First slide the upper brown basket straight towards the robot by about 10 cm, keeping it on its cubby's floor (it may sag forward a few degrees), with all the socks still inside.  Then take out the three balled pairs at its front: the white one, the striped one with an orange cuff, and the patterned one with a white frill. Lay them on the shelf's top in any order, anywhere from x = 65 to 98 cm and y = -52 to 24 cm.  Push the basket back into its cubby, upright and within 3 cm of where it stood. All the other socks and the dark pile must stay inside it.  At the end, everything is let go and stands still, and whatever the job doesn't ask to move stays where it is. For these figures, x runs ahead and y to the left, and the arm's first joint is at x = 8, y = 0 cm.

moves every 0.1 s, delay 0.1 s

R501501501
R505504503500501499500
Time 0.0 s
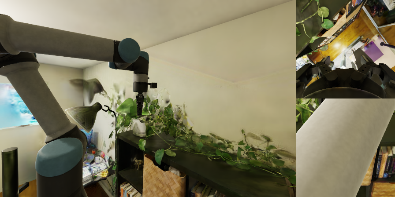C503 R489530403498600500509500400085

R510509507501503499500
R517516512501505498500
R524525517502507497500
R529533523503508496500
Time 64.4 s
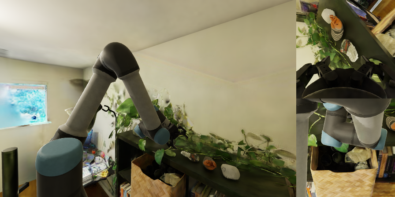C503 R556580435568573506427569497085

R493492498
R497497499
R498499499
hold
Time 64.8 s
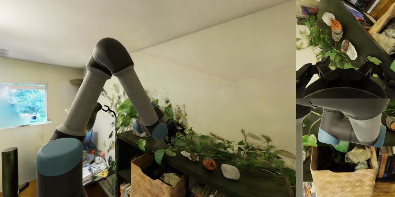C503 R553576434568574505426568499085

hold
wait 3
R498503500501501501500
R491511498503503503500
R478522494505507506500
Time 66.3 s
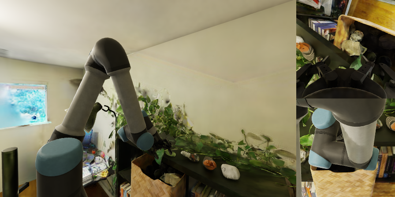C503 R525599424551586501419547534085

R408548461509530518500
R417540463507528515500
R430531469505523513500
R448522476503517509500
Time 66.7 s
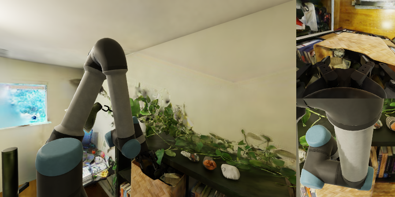C503 R503611415537593498424532557085

R466514485502511506500
R480508491501506504500
R489505496500503502500
R494503498
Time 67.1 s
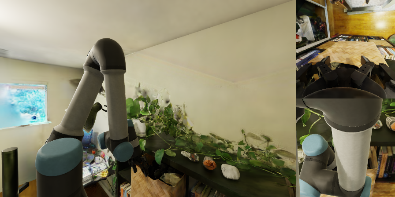C503 R493615410531595495429527566085

R497502500
R498502500
hold
hold
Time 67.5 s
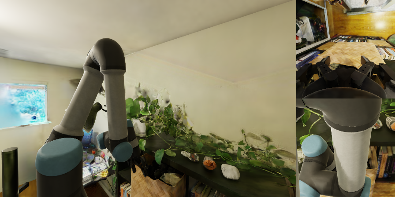C503 R492615410531595495430526566085

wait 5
R502500501
R504504502502500499500
R507510505503499499500
R510518508504499498500
R512525510505498497500
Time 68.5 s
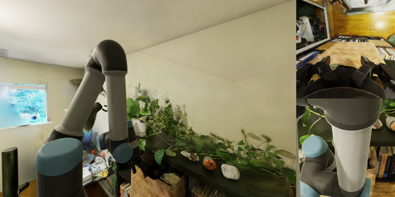C503 R493616410531595496430526566085

R513532511506497496500
R513537511507496495500
R512540510507496494500
R509542508508495493500
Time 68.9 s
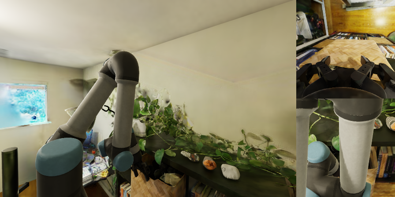C503 R496624413534594501429525566085

R506543506508495493500
R502541504508495493500
R499538501507495493500
R496534499507496493500
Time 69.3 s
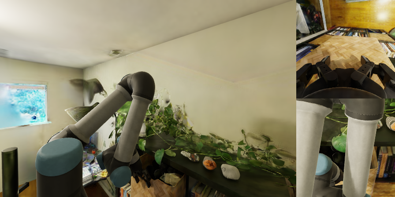C503 R498634415539592508428525565085

R494529498506496494500
R494523498505497495500
R494516498504498496500
R496510499502499498500
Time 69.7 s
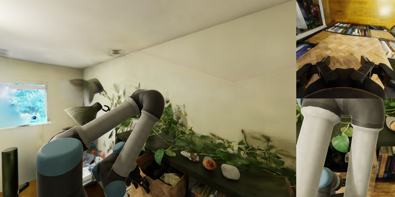C503 R496641414543589514427526563085

R498505499
R499502500
hold
hold
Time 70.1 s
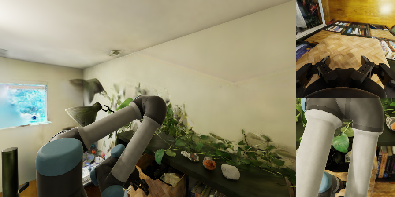C503 R496643414544588515427526563085

hold
R503499503501499499500
R506499506
R509499508502499498500
R510499510502499498500
R512499512502499498500
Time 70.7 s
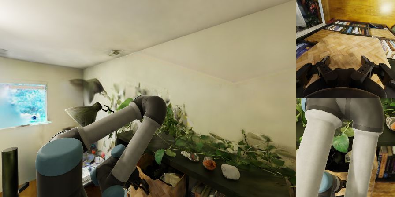C503 R497643415545588516427526563085

R514499513
R516499515502500498500
R517500517
R515500515
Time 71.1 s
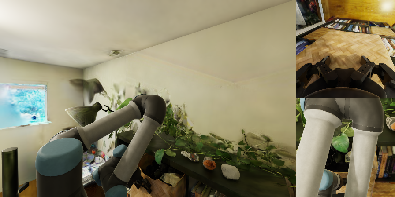C503 R499643418546587517427526563085

R516499516
R517498517501501499500
R515497514
R518497518
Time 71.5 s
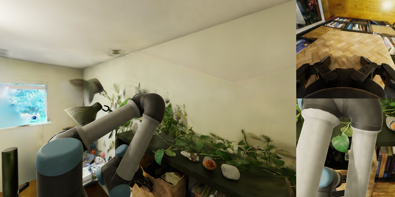C503 R502644420546587518427526563085

R519496519501502499500
R517496516
R517496516
R519496518
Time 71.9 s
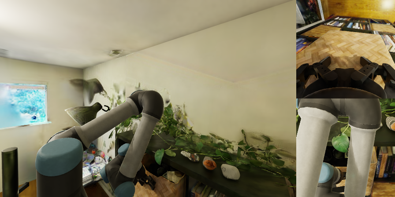C503 R505644423546587518428526564085

R520496519
R520495520
R518495518501502499500
R517496516
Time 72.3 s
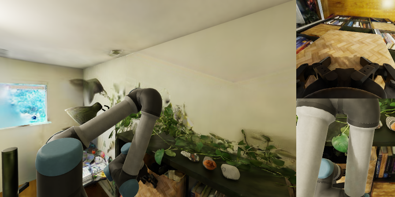C503 R509644427546587517428526565085

R516497515
R516498514
R515497513
R513497512
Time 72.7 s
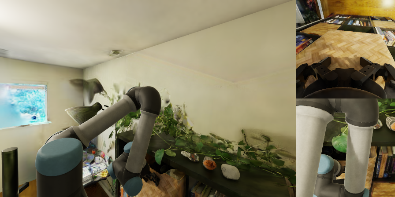C503 R512644430547587517429525566085

R512496511501501499500
R511497511
R511497510
R510497509
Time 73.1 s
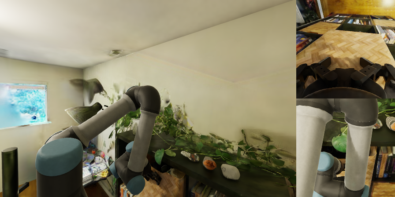C503 R514644432547587517429525566085

R510496509
R509496508500501498500
R508496507
R507496507
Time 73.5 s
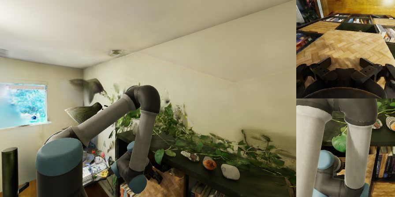C503 R516644434547587517429525566085

R507496506
R507496506
R506496506
R506496506
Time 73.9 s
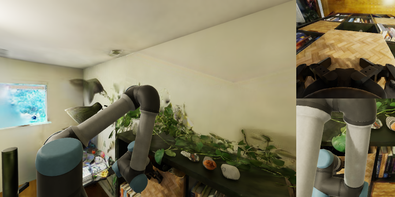C503 R517644435548586516430526566085

R506496506
R506496506
R506495506
R506495505
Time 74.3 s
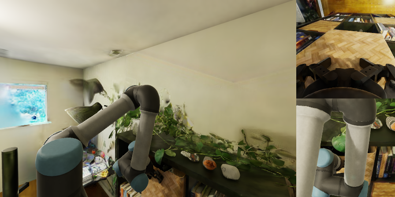C503 R518645436548586516430526566085

R506495505
R506495505
R506496506501501499500
R505496506
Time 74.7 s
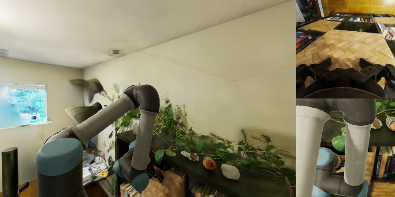C503 R518644436548586516430526567085

R505496505
R504496504
R504496503
R503495503
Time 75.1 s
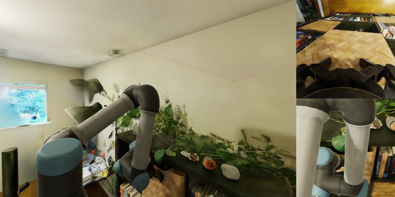C503 R519645437548586516430526567085

R500500500500500500500
hold
R499500499
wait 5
R497499496
R494498493
R491492490
R489486488
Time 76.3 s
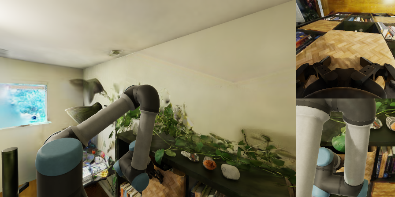C503 R518644436548586516430526567085

R487477486
R486468485
R485462484
R484458483
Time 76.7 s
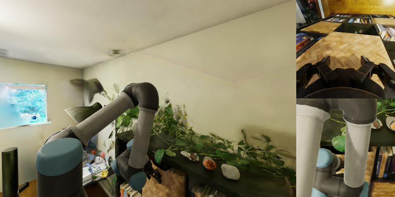C503 R515640433548586516430526567085

R488467487
R492476491
R495486495
R498492498
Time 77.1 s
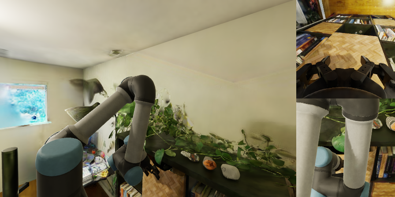C503 R512632430548586516430526567085

R499495499
R500497499
R500498500
hold
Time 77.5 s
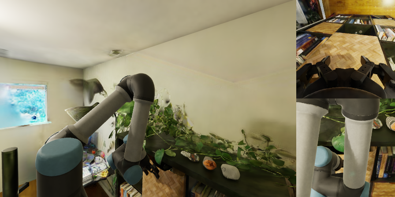C503 R511631429548586516430526567085

hold
hold
hold
hold
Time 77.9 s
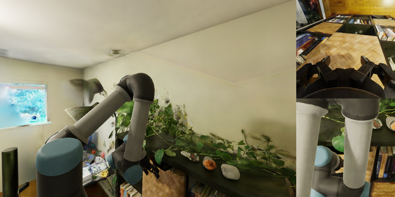C503 R511631429548586516430526567085

hold
hold
hold
hold
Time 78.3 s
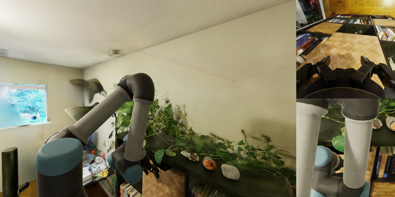C503 R511631429548586516430526567085

hold
hold
hold
hold
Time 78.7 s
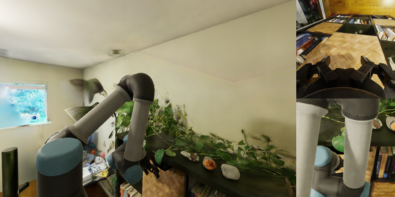C503 R512631429548586516430526567085

done
